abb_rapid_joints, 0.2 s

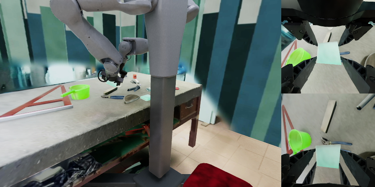R joints -44 -74 6 -99 131 -41 -71, 348 93 125, 34 18 -92, -69 -62 -38, 71. L joints 9 -35 60 -122 -54 -2 48, 315 132 116, 67 -36 -65, -70 -61 -37, 70. Camera -546 720 384, 67 -67 -31, -71 -71 0
T_ROB_R: MoveAbsJ [-44.4,-74.0,5.6,-99.2,131.2,-41.2,-70.7], vmax, fine, tool0;
T_ROB_R: g_MoveTo 70.5;
T_ROB_L: MoveAbsJ [9.0,-35.2,60.4,-122.3,-54.1,-1.9,48.1], vmax, fine, tool0;
T_ROB_L: g_MoveTo 69.8;

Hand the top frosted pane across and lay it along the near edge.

T_ROB_R: g_MoveTo 82.6;
T_ROB_L: g_MoveTo 57.7;
